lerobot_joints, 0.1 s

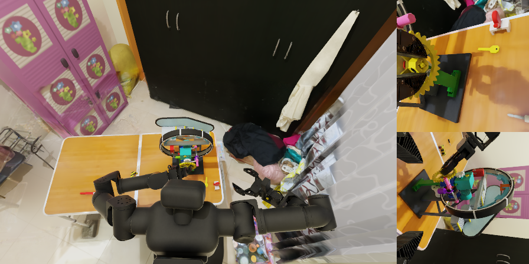R joints 11 -104 60 -113 -53 -59 5, 301 -275 328, 61 75 -26, 77 -64 0, 105. L joints -43 44 -78 -126 -73 1 -70, 383 16 212, 52 -25 -82, -6 94 -32, 24. Camera -142 -42 1521, 52 -1 -85, 2 -100 2
{"right_j1.pos": 11.0, "right_j2.pos": -104.1, "right_j3.pos": 59.7, "right_j4.pos": -113.1, "right_j5.pos": -52.8, "right_j6.pos": -59.3, "right_j7.pos": 5.3, "right_grip.pos": 100, "left_j1.pos": -42.9, "left_j2.pos": 43.9, "left_j3.pos": -78.2, "left_j4.pos": -125.7, "left_j5.pos": -73.1, "left_j6.pos": 1.5, "left_j7.pos": -69.6, "left_grip.pos": 23}

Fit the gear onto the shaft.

{"right_j1.pos": 11.0, "right_j2.pos": -104.1, "right_j3.pos": 59.7, "right_j4.pos": -113.1, "right_j5.pos": -52.8, "right_j6.pos": -59.3, "right_j7.pos": 5.3, "right_grip.pos": 100, "left_j1.pos": -43.5, "left_j2.pos": 43.6, "left_j3.pos": -77.9, "left_j4.pos": -124.6, "left_j5.pos": -72.3, "left_j6.pos": 0.9, "left_j7.pos": -69.0, "left_grip.pos": 0}
